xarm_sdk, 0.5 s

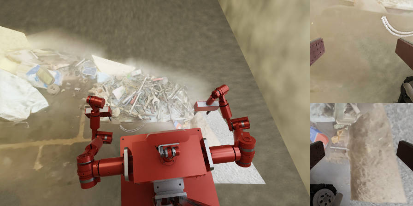R 368 -335 191, 1 8 -100, -4 -100 -8, 94. L 385 410 222, -5 1 -100, -1 -100 -1, 94. Camera -113 49 1395, 45 -3 -89, -11 -99 -2
right.set_servo_cartesian([368.3, -335.1, 191.1, -175.6, -0.6, -2.6])
right.set_gripper_position(850)
left.set_servo_cartesian([385.5, 409.8, 222.2, -179.4, 2.7, -0.6])
left.set_gripper_position(850)

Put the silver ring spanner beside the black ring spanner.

right.set_servo_cartesian([440.3, -155.0, 113.3, -173.9, -4.6, -7.9])
left.set_servo_cartesian([385.2, 409.9, 222.2, -179.3, 2.8, -0.5])
